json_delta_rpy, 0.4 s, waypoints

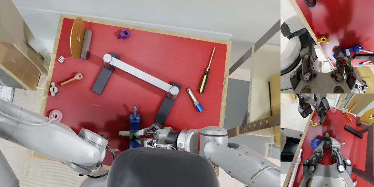R 237 41 96, 1 87 -48, 96 12 24, 11. L 173 156 60, 0 -3 -100, 95 -32 1, 62. Camera 179 26 1255, 16 2 -99, 13 -99 0

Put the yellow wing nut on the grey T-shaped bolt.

{"right": {"position": {"x": 0.0, "y": -0.7, "z": -0.3}, "rotation": {"roll": -0.1, "pitch": -0.1, "yaw": -0.1}, "grip": 0.00}, "left": {"position": {"x": -10.7, "y": 6.0, "z": -6.3}, "rotation": {"roll": 1.2, "pitch": 0.2, "yaw": -3.0}}}
